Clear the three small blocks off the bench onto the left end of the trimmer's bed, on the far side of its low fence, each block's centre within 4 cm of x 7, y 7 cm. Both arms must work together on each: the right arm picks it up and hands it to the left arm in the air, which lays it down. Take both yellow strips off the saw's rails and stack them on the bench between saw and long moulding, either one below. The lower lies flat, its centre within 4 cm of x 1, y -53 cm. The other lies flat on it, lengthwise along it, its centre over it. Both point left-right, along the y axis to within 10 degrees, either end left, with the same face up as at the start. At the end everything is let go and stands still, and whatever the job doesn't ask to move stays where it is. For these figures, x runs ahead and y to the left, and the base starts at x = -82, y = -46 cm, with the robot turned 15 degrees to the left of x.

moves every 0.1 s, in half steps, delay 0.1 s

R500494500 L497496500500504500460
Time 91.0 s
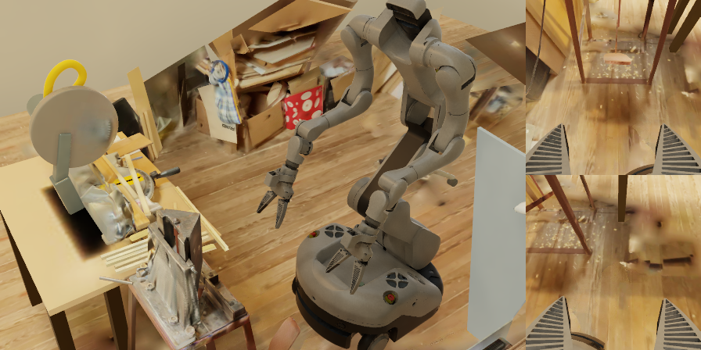C535 R506867697462588470442502581119e605760756 L568865605458587473444498582119e672760663 E500536

R500490500 L494492501500506500460
R490478500499492502500 L485478504500516500460
R481470499497484500500 L477466508500526500470
R466464500496474502500 L472454505497534500479
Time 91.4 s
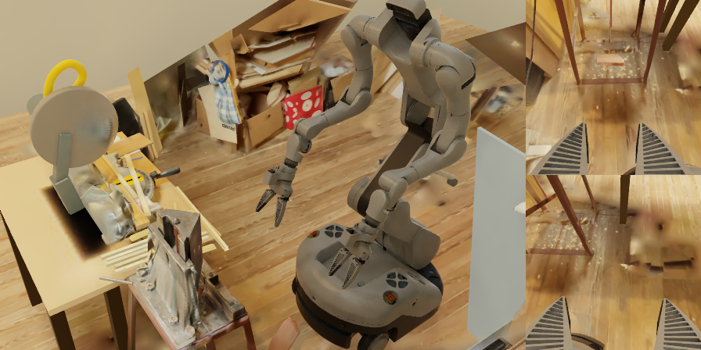C535 R504864697464587467438503578119e602760760 L565862607455587478453497588049e673759658 E500536

R451458497495466504500 L468446504497538500500
R441458500495462507500 L470444501498540499500
R438460500495462507500 L468444500498540499500
R440464502495462507460 L468444500497540500500
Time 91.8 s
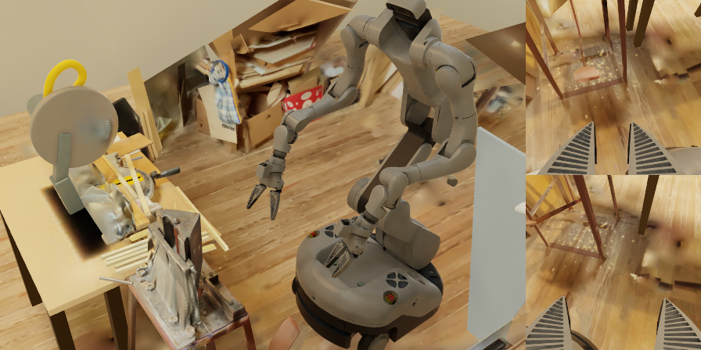C535 R496856696472585455420505560119e588760771 L559852610451587492479497598044e674754643 E500536

R438464500495462507460 L467444501497540500500
R437464502495462507460 L468446500497540500500
R436462501495462507460 L467444498497540500500
R441464500495462507464 L470450498497536500500
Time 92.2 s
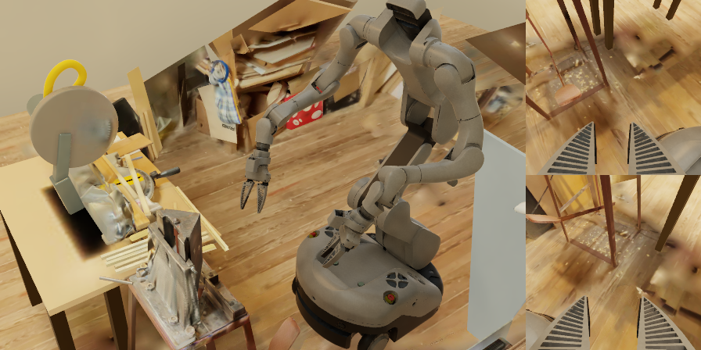C535 R486850695484582446406505535042e572756778 L552842613451587506508497600044e672747627 E500536

R447468499494464505488 L475458494497532500500
R457474501494472505500 L479468495497524500500
R463478503497480505500 L483474493499516502500
R480488501499488504500 L492486497499508502500
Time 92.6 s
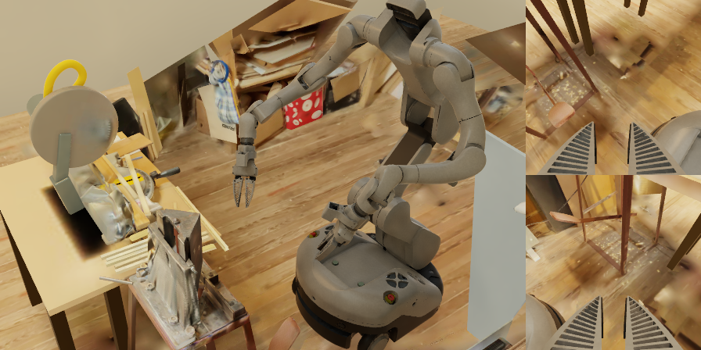C535 R480846695494580440401504515029e560752778 L548836614452587514525498597044e668741617 E500536

R486492500 L498494499
hold
hold
hold
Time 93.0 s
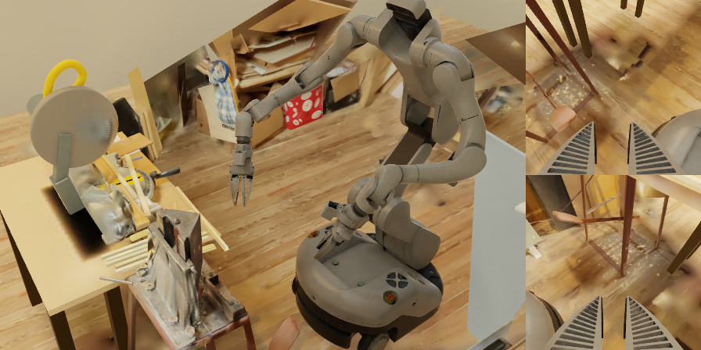C535 R478845695494580440401503513029e556750779 L548835613452587514526499596044e667740616 E500536

R500488493499494502500e488492504
R501456481496478502500e461474517
R497418483492464504500e432446530
R476392513493460507500e417422544
R464390551494464508500e420410551
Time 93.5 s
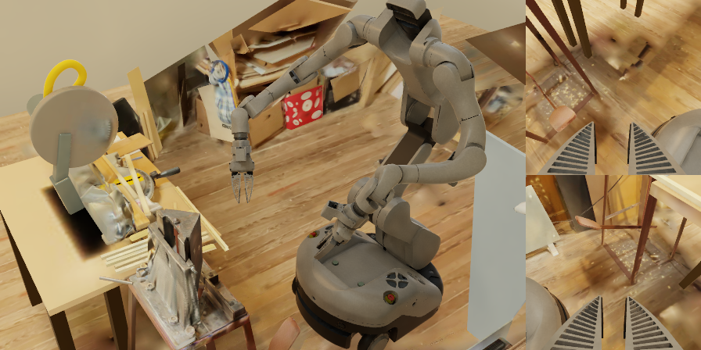C535 R482834693509577437401503490029e548742783 L548835613452587514526499596044e667740616 E500536

R451398568497476508500e439414548
R457426558500488507500e462440532
R471460526499496504500e485472514
R491488506
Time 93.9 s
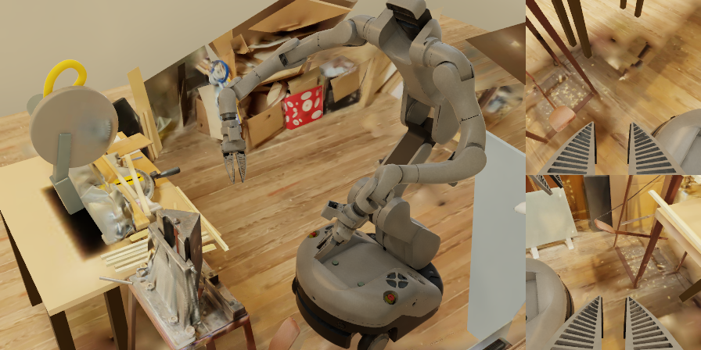C535 R476820703514577437402499478029e539731790 L548835613452587514527499596044e667740616 E500536

R498496499
R501496496
R502496497
R502496497
R502498497
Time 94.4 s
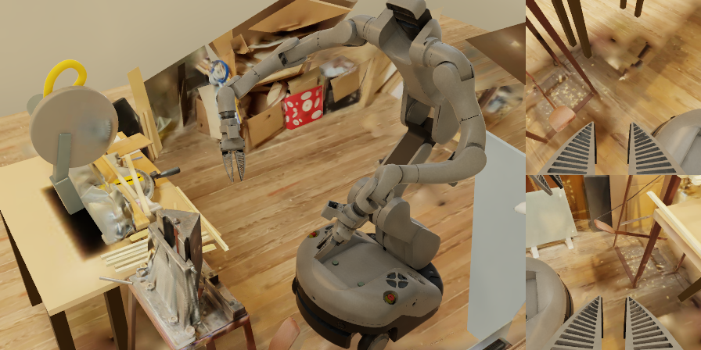C535 R476820703514577437402499478029e539730790 L548835613452587514527499596044e667740616 E500536

hold
L493494500500502500500e495498497
L474476506496508502500e485492490
L451448507491514506500e472484478
L430420509484522508500e459474468
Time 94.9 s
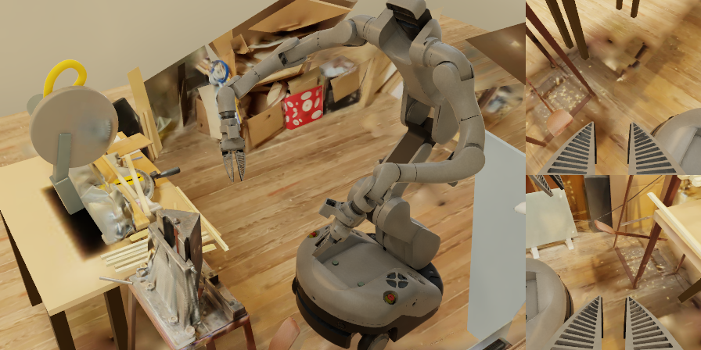C535 R476820703514576437402499478029e539730790 L544831617452586516532500595044e664738613 E500536

L417398512479528512500e447464460
L412380513476532513500e440452453
L417372512472534512500e435440449
L423364512467534511500e434428448
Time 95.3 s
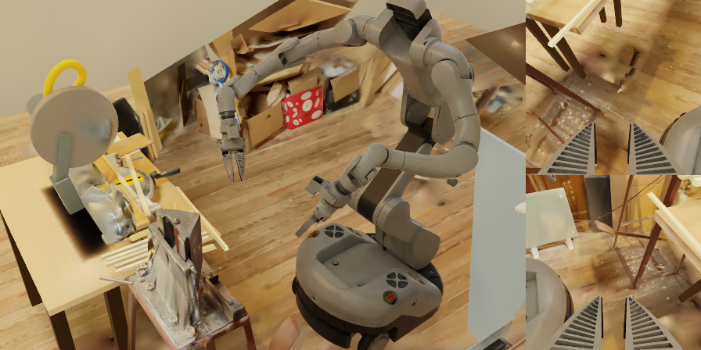C535 R476820703514576437402499478029e539730790 L529812624450585515552516584044e653729606 E500536

L438364508463534511500e435416449
L453364501461532509500e443406452
L467372491460530508500e452400456
L480378483461528507500e461394462
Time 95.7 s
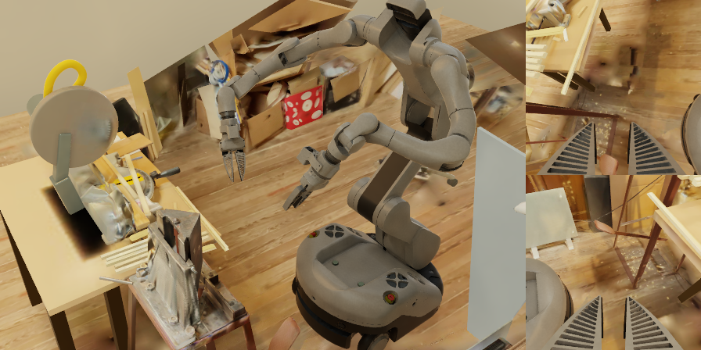C535 R476820703514576437402499478029e539730790 L522790629450586507570536562044e642713597 E500536

L495386477462524505500e473394469
L506394467462518505500e481396474
L513406465466514503500e491400481
L518412461470512504500e500406486
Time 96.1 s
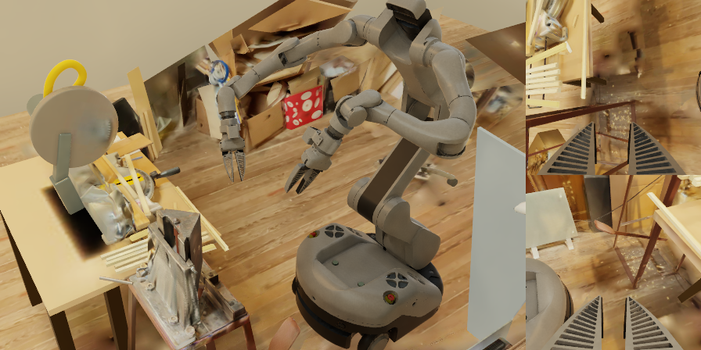C535 R476820703514576437402499478029e539730790 L526774626451587494579547540044e637695592 E500536

L518420461473510503500e507416490
L518432464477506501500e506430495
L516442470482502502500e507442497
L512456476488502504500e510458500
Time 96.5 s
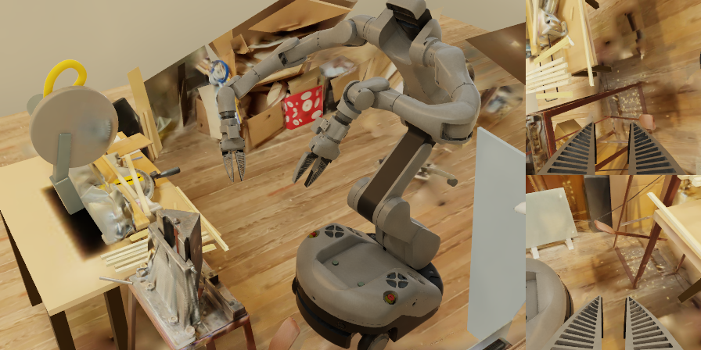C535 R476820703514576437402499478029e539730790 L532764621452586484581551528044e637681590 E500536

L504468483492502504500e510474500
L499484492e504488501
L497492498
L497494498
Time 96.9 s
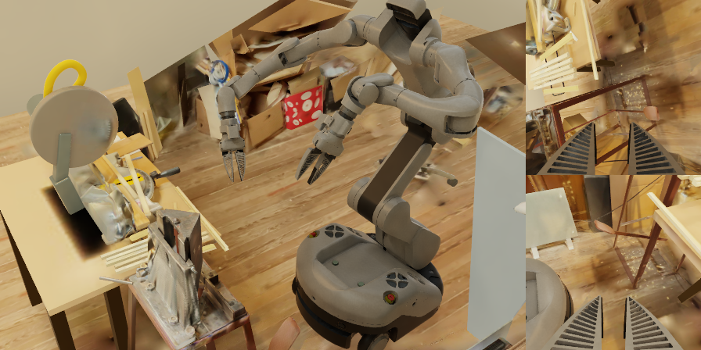C535 R476820703514576437402499478029e539730790 L533761619450585481581553526044e638677590 E500536

L498494499
L498494499
L497496500
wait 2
B505499499
B510498499
B515498499
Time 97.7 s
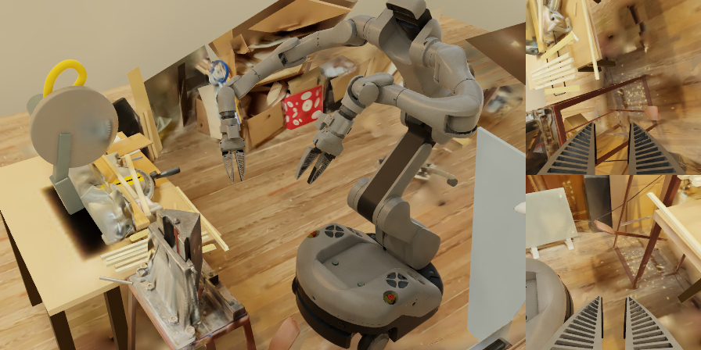C535 R476820702514576437402500478029e538730790 L532760619450584481580553526044e638677589 E500536

B519497499
B521496499
B521495499
B521495498
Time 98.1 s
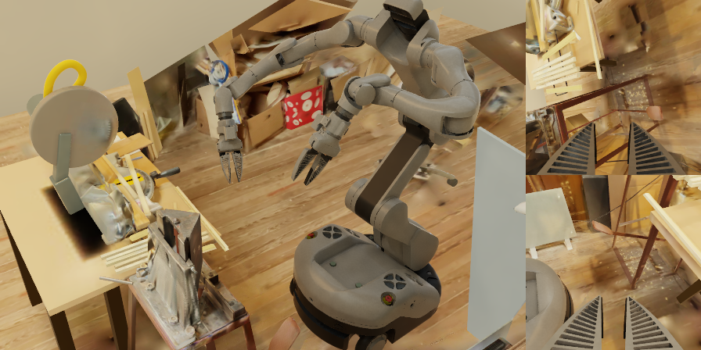C535 R472820700514576437402500478029e535730788 L528760617450584481580553526044e634677587 E500536

B521495498
B521495498
B521495498
B521495498
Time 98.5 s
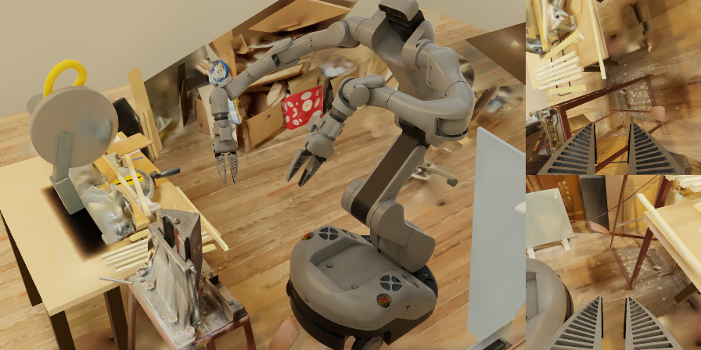C535 R468820699514576437402500478029e531730786 L524760615450584481580554526044e630677585 E500536

B521495498
B521495498
B521495498
B522495498
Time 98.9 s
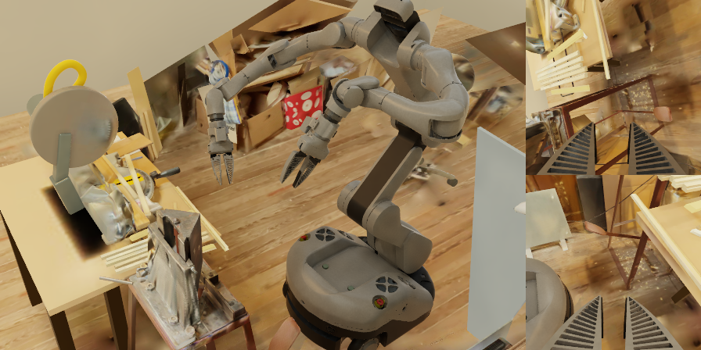C535 R463820697513576437402500479029e527730784 L519760613450584481581554525044e625677583 E500536

B522495498
B522494498
B521494499
B521494499
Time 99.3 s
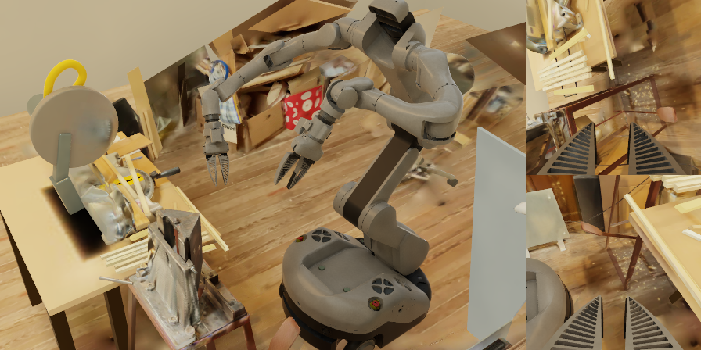C535 R459820695513576437402500479029e522730782 L514760611450584482581554525044e620677581 E500536

B521495498
B521495498
B521495498
B521495498
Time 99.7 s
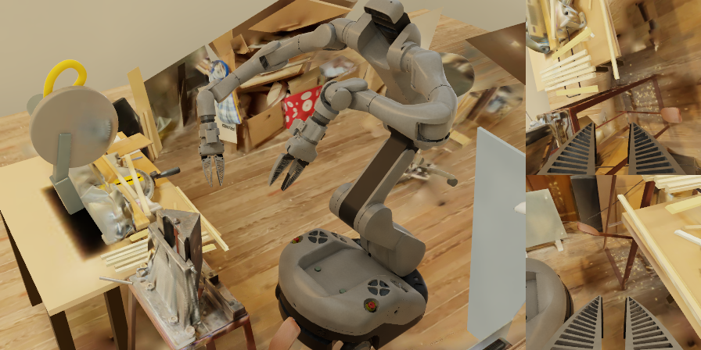C535 R454820694513576437402500479029e518730781 L509760610450584482581554525044e615677579 E500536

B521495498
B522495498
B522495498
B522495498
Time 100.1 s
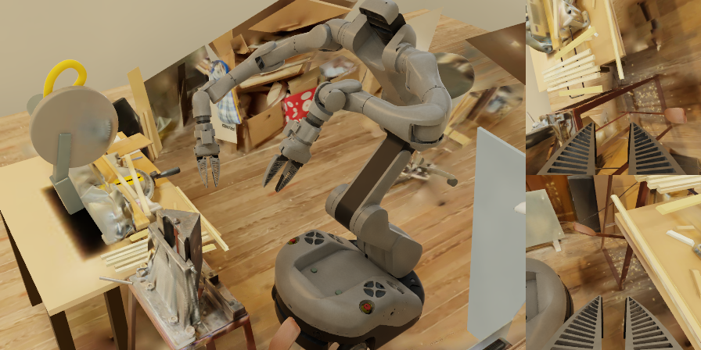C535 R450820692513576437402500480029e514730779 L504760608450584482581554525044e610677577 E500536

B522495498
B521495499
B521495499
B521495498
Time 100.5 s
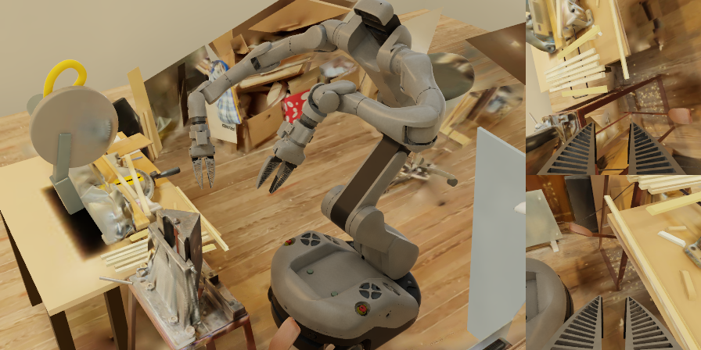C535 R445820691513576437402500480029e510730777 L500760606450584482581554524044e605677574 E500536

B521495498
B521495498
B521494498
B521494498
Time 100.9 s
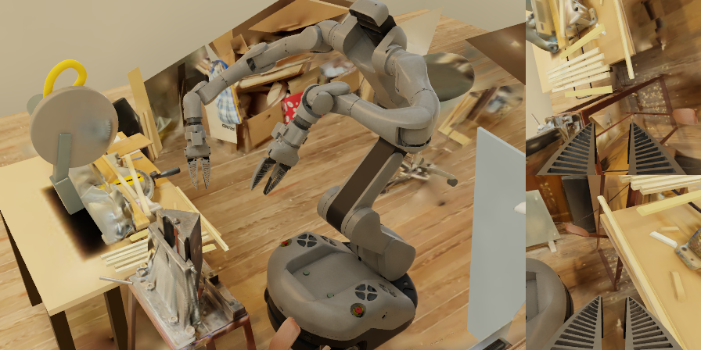C535 R441820689512576437402500480029e505730775 L495760604449584482581554524044e600677572 E500536

B521494498
B522495498
B522495498
B522495498
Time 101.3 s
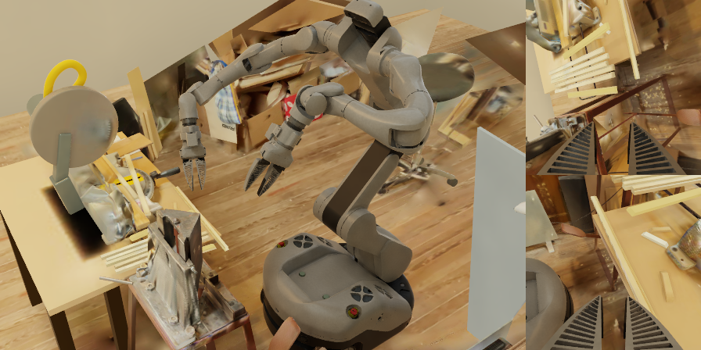C535 R436820688512576437402500481029e501730773 L490760603449584482581554524044e595677570 E500536

B522495499
B521495499
B521495498
B521495498
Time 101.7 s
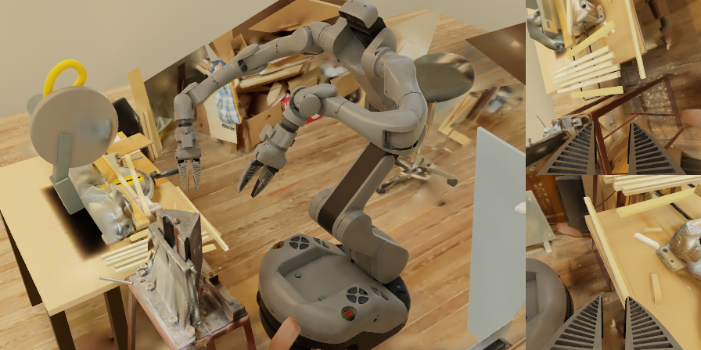C535 R431820686512576437402500481029e497730772 L485760601449584483581554524044e590677568 E500536

B521495498
B521495498
B521495498
B521495498
